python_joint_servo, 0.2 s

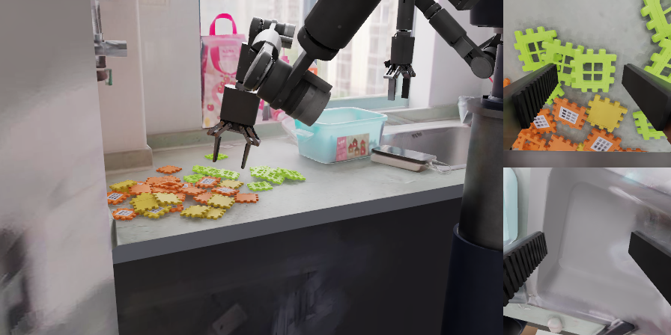R joints -57 64 90 -102 34 134 12, 466 -414 138, -1 4 -100, -4 -100 -4, 75. L joints -130 -92 146 -74 -21 98 4, 598 208 38, 17 10 -98, -81 -54 -20, 66. Camera -306 1113 409, 65 -71 -29, -74 -67 0
right.servo_j([-0.992, 1.113, 1.565, -1.781, 0.595, 2.338, 0.210])
right.gripper.move(0.075)
left.servo_j([-2.277, -1.606, 2.541, -1.290, -0.358, 1.714, 0.063])
left.gripper.move(0.066)

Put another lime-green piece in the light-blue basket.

left.servo_j([-2.264, -1.588, 2.538, -1.318, -0.360, 1.704, 0.075])
left.gripper.move(0.068)
